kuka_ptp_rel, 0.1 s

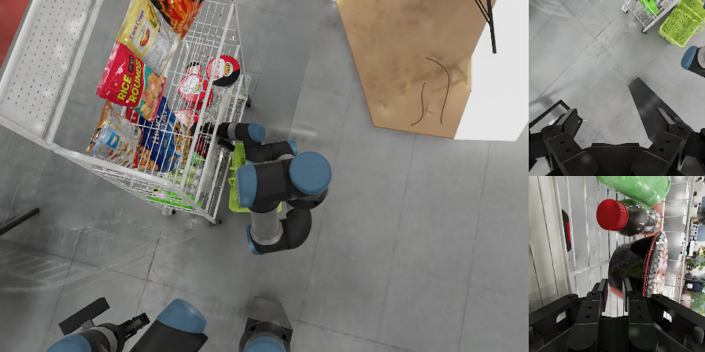R joints -246 107 -84 -148 -38 -139, 465 -487 -471, 86 0 -50, 50 0 86, 19. L joints -205 -117 115 -89 -90 18, 330 246 296, 0 0 -100, -68 -74 0, 85. Camera 61 18 1297, 5 -20 -98, -97 -25 0

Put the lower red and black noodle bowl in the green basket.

R: PTP_REL {A1 0.19, A2 -0.17, A3 0.24, A4 -0.26, A5 -0.10, A6 0.24}
